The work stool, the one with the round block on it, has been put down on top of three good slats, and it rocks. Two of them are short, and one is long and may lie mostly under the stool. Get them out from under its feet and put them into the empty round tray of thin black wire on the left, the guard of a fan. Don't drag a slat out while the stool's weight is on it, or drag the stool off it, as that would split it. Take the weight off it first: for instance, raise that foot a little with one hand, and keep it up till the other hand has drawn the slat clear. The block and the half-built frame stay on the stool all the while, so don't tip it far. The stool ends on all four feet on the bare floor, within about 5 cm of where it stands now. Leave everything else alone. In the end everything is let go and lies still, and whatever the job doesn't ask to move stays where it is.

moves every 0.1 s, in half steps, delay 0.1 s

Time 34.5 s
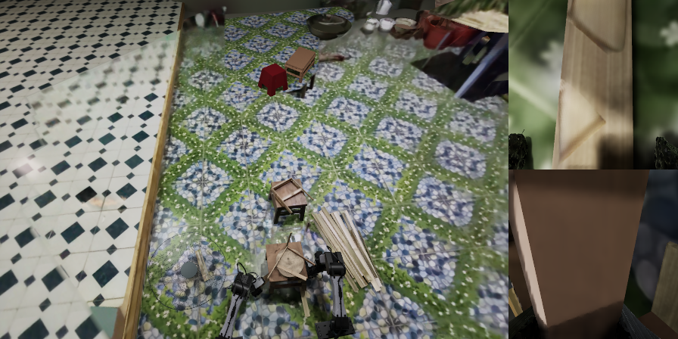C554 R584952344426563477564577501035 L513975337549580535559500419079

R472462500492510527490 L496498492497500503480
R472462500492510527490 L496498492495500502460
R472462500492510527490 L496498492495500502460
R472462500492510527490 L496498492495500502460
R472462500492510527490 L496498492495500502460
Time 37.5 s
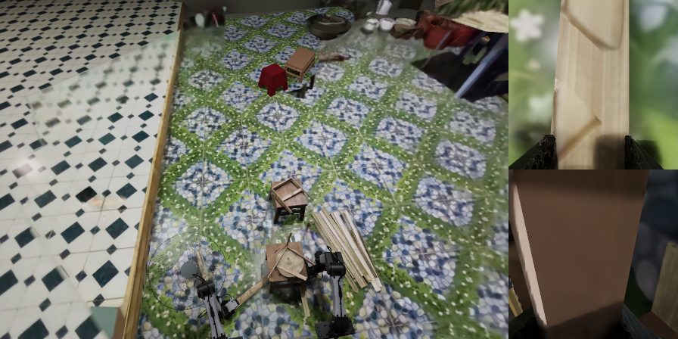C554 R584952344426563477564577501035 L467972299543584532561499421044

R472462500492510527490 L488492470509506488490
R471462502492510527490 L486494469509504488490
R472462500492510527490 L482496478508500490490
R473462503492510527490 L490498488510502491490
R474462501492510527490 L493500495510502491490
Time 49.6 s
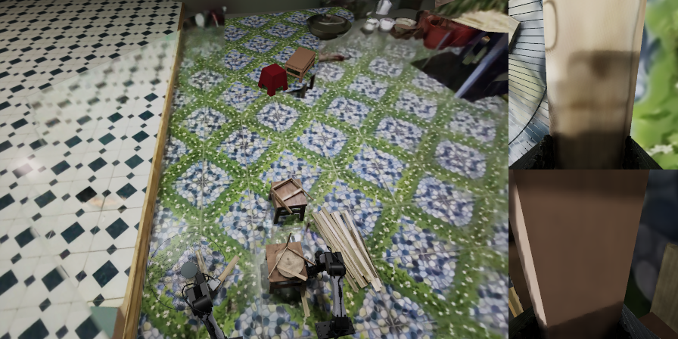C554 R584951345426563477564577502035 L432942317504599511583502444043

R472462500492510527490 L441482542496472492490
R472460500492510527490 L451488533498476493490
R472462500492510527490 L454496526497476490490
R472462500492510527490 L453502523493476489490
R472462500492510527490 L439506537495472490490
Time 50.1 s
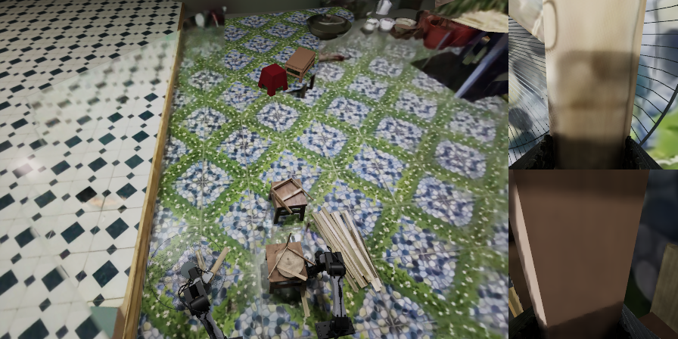C554 R584951345426563477564577502035 L421939326503599512590503456043

R472462500492510527490 L450500530496476492490
R472462500492512527490 L450500526498474493490
R472462500492510527490 L447504523496472492490
R472462500492510527490 L431512530496470492490
R472462500492510527490 L443508521498474493490
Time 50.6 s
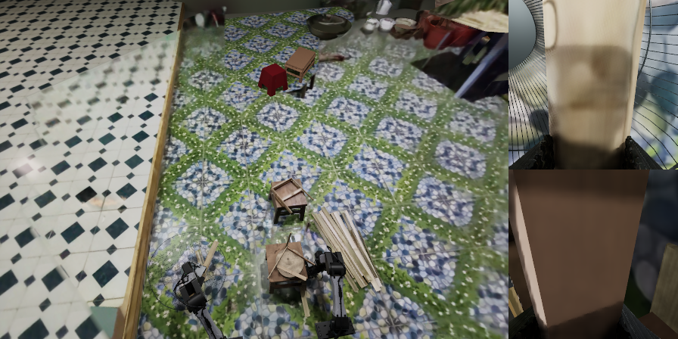C554 R584951345426563477564577502035 L409941335502599513595502470043

R472462500492510527490 L441508516498472493490
R472462500492510527490 L438512511496472492490
R472462500492510527490 L425518519496468492490
R472462500492512527490 L439514509498472493490
R472462500492512527490 L441520499498472493490
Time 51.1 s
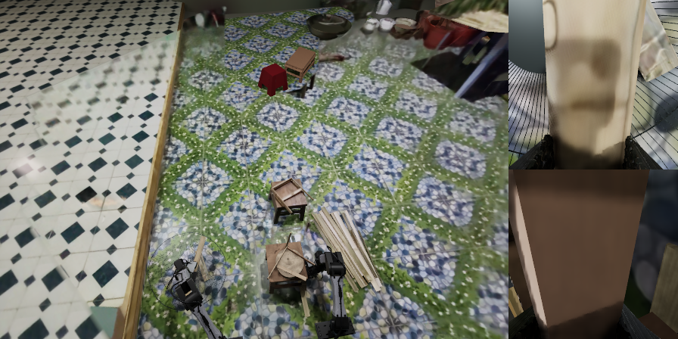C554 R584951345426563477564577502035 L395944341500599514599502487043

R472462500492510527490 L439528492496472492490
R472462500492510527490 L426536498498468495490
R472462500492510527490 L441528493500474496490
R472462500492510527490 L462542488498480495490
R472462500492510527490 L476556489498486495490
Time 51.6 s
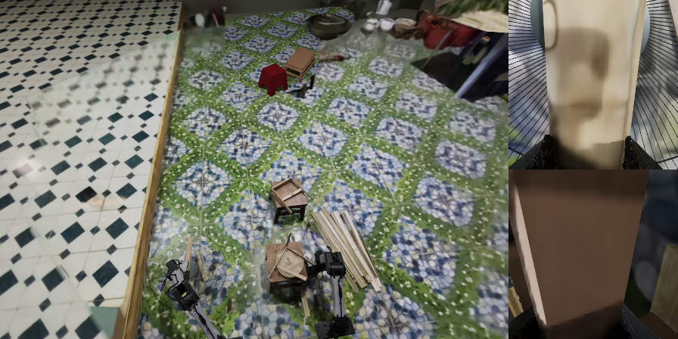C554 R584951345426563477564577502035 L383950342499599514600501504043

R472462500492510527490 L480572497499490497490
R472462500492510527490 L485566494499492497490
R472462500492510527490 L485552494501494498490
R472460500492510527490 L478536502504494501490
R472462500492510527490 L474524507505496504490
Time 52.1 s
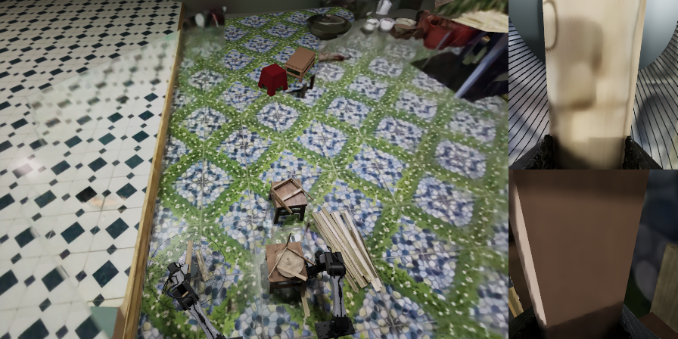C554 R584951345426563477564577502035 L383964340502599510600497508043

R470462500492510527490 L476520508507496505490
R472460500492510527490 L479520505505496504490
R472462500492512527490 L480520503506496502490
R472462500492512527490 L479518505505496504490
R472462500492510527490 L478516507505496504490
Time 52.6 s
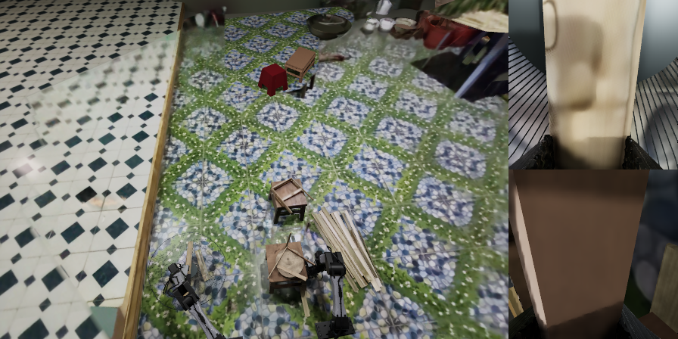C554 R584952344426563477564577502035 L383968340502599510600497508043

R471460502490510526490 L476514506505498504490
R471460502490510526490 L476510508505498504490
R471460502490510526490 L479506505505498504490
R471460502490512526490 L480502503
R471460502490512526490 L482498504
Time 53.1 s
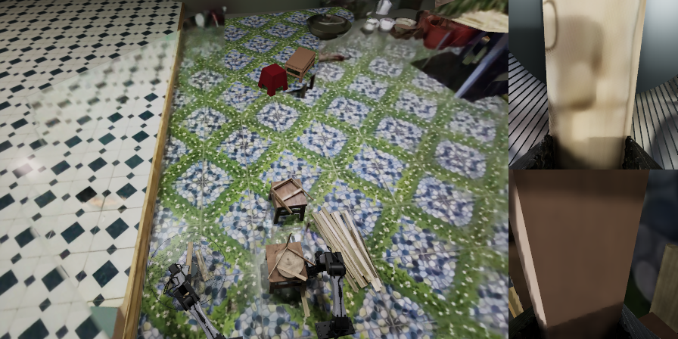C554 R584952344426563477564577502035 L382971340502599511600498508043

R473460503490512526490 L482498504
R473460503490512526490 L480498503
R471460502490512526490 L482498502
R472460500490510526490 L486498503
R472460500490510526490 L495500502
R473460503490510526490 L500500504
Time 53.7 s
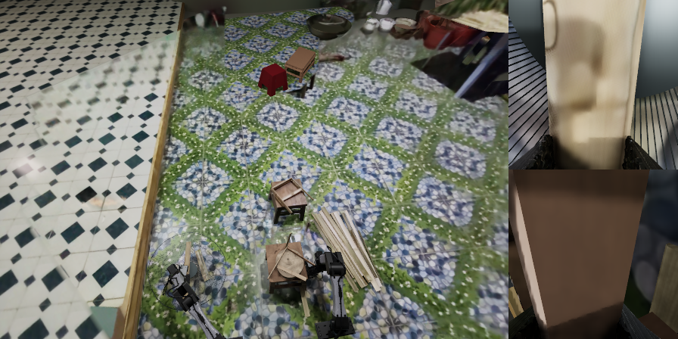C554 R584952344426563477564577502035 L380971340500599512599499510043

R471460502490510526490 L503502503
R471460502492510527490 L504502501
R472460500490510526490
R474460501490510526490
R474460501490512526490
R472460500492510527490
R472462500492510527490
R472462500492510527490
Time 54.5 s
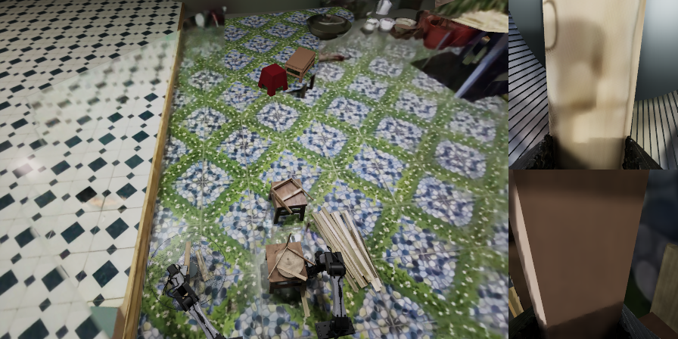C554 R584951344426563477564577502035 L379971340500599512599499510043

R472462500492510527490 L502500501501500498528
R472462500492510527490 L500500500501500498528
R472462500492510527490 L502500501501500498525
R472462500492510527490
R472462500492510527490 L505502498
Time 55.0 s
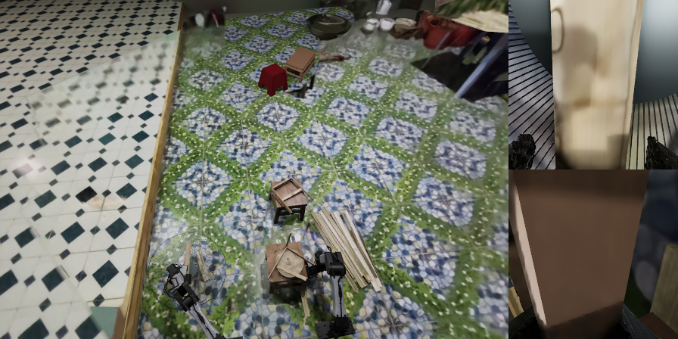C554 R584951344426563477564577502035 L379971341499599513599499510069

R472462500492510527490 L503502497
R472462500492510527490 L503502497
R472462500492510527490 L503502497
R472462500492510527490 L503476497
R472462500492510527490 L503450497
R472462500492510527490 L521412491499506502500
R472462500492510527490 L528366493504510506500
R472462500492510527490 L530354505511518515500
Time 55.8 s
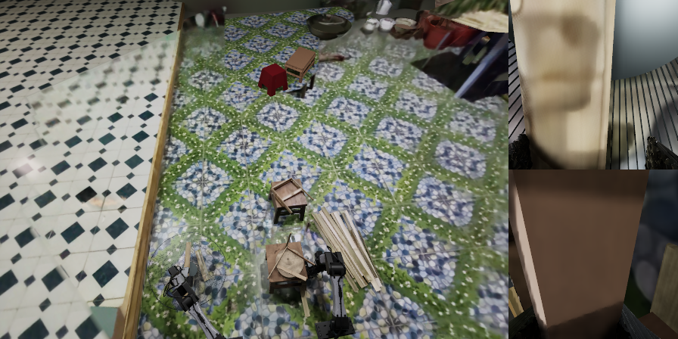C554 R584951344426563477564577502035 L385970335505600508599494510069

R472462500492510527490 L531372520519526522500
R472462500492510527490 L544408519521530525500
R472462500492510527490 L538444512514524520500
R472462500492510527490 L540456502513522518524
R472462500492510527490 L537450503516520521524
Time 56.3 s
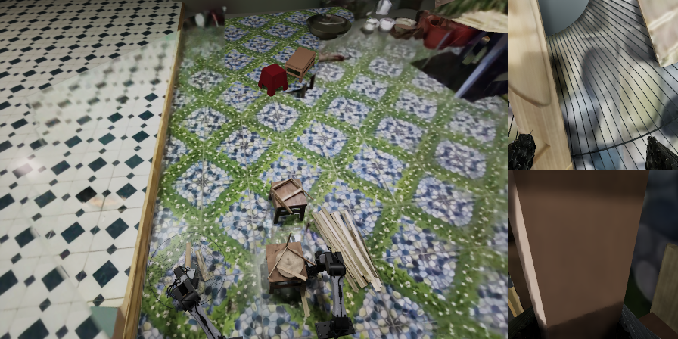C554 R584951344426563477564577502035 L397956331503599512600498496075

R472462500492510527490 L548438499517522523513
R472462500492510527490 L529436515518518522500
R472462500492510527490 L527440519519516524500
R472462500492510527490 L529444513519512524500
R472462500492510527490 L549444495518512522500
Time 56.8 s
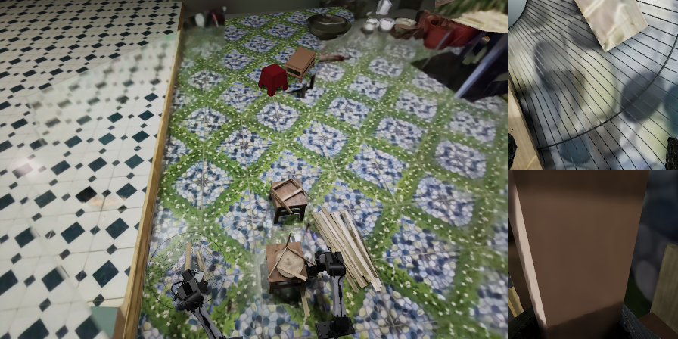C554 R584951344426563477564577502035 L410953327500599516599502486093

R472462500492510527490 L533450504516510519500
R472462500492510527490 L531450509518506520500
R472462500492510527490 L533450510520502520500
R472462500492510527490 L550448497520502520500
R472462500492510527490 L538452506519500518500
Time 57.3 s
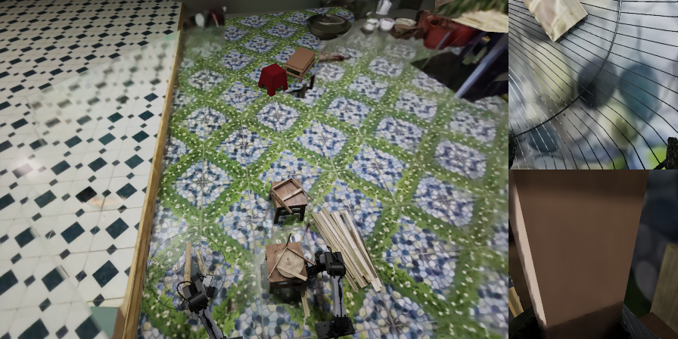C554 R584951344426563477564577502035 L424951322498598520597506478093

R472462500492510527490 L536454507519494518500
R472462500492510527490 L535454509523488517500
R472462500492510527490 L548454497523486517500
R472462500492510527490 L537458505520488514500
R472462500492510527490 L535458509523484513500
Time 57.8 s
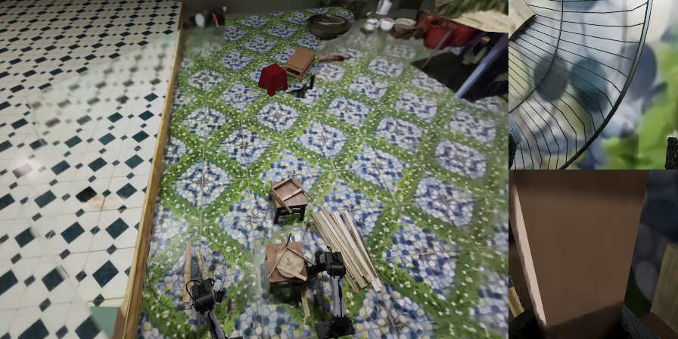C554 R584951344426563477564577502035 L439948317496597524596510475093

R472462500492510527490 L536456511527478514500
R472462500492510527490 L551456500527476512500
R472462500492510527490 L538460506524480511500
R472462500492510527490 L534460511526474510500
R472462500492510527490 L537456514531470509500
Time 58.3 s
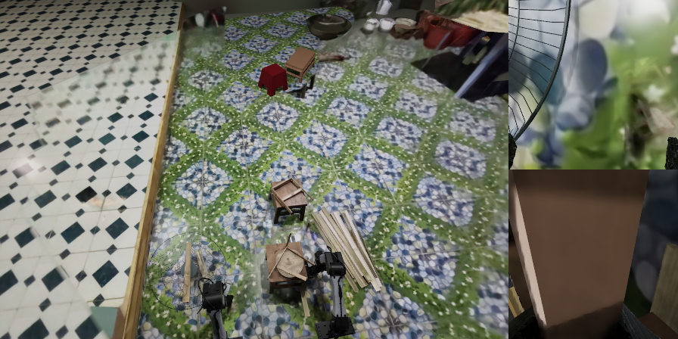C554 R584951344426563477564577502035 L452947312494596529597513479093

R472462500492510527490 L552456504531466509500
R472462500492510527490 L540460508527472508500
R472462500492510527490 L536462511528468506500
R472462500492510527490 L539462515530466505500
R472462500492510527490 L555464506531466503500
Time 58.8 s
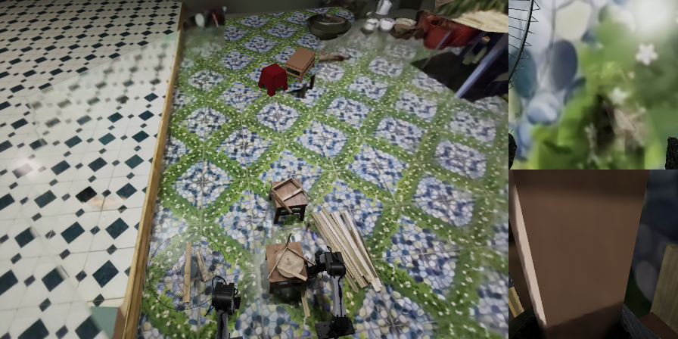C554 R584951344426563477564577502035 L464945309489593535598516489093

R472462500492510527490 L544468504526472504500
R472462500492510527490 L538470501525470503500
R472462500492510527490 L541472505525470503500
R472462500492510527490 L556476498525472503500
R472462500492510527490 L541478498520476503500
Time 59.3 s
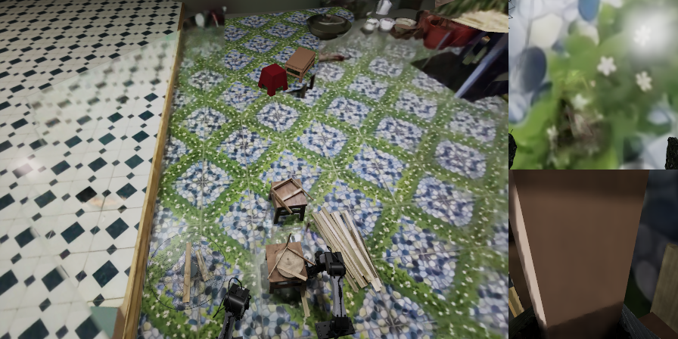C554 R584951344426563477564577502035 L479944308487590542599516496093

R472462500492510527490 L537482503518474503500
R472462500492510527490 L536484501516474502500
R472462500492510527490 L553486496516476504500
R474462501492510527490 L539488493513480505500
R472462500492510527490 L531492492512480507500
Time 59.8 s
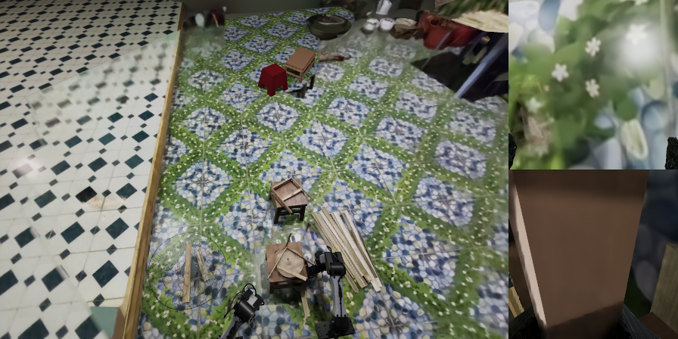C554 R584951344426563477564577502035 L496943308490587549599512501093

R472462500492510527490 L529496492512480509500
R472462500492510527490 L543498495512484507500
R472462500492510527490 L534494496512488507500
R472462500492510527490 L530492500512488507500
R472462500492510527490 L532494501512488509500
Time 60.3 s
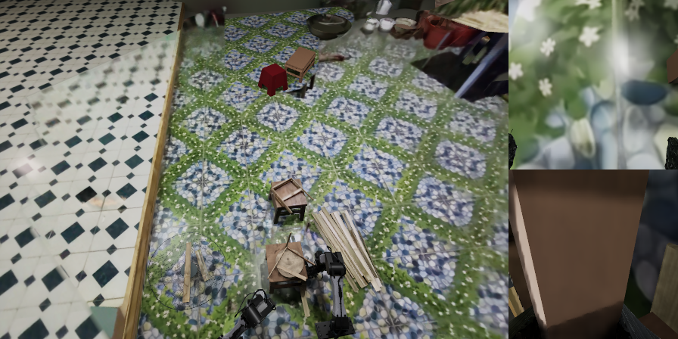C554 R584951345426563477564577502035 L510944307491585552600508503093

R472462500492510527490 L546496502514490507500
R472462500492510527490 L533492502514492507500
R472462500492510527490 L533492504514492507500
R472462500492510527490 L531494507514494509500
R472462500492510527490 L549498512514496507500
